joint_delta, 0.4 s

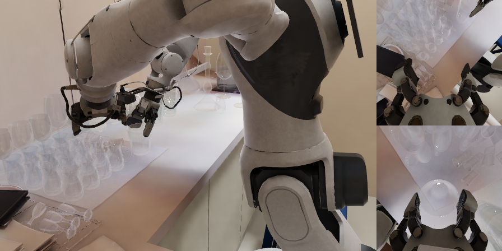R joints -156 77 136 -98 22 11 20, 414 37 85, 24 43 -87, 87 -49 0, 93. L joints 40 16 -30 -126 11 -25 -24, 341 309 213, 43 -48 -76, -75 -66 0, 108. Camera -185 946 509, 39 -85 -35, -91 -41 -1

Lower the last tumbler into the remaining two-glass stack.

R610452545444545478575469 L500500500500500500500501
